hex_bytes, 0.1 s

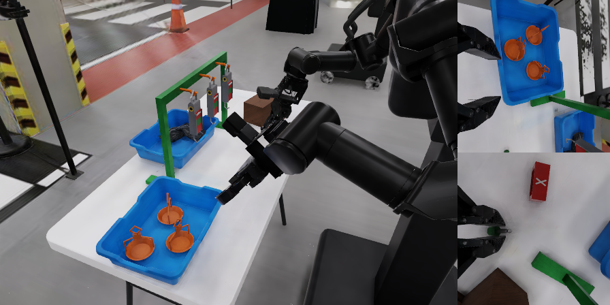R 160 698 1167, -36 93 10, -20 -18 96, 18. L -8 559 635, -53 80 29, 47 -1 88, 66. Camera 721, 0 57 83, 100 0 0

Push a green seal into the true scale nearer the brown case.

8007F280184C74C78DF898008008008008008005D5
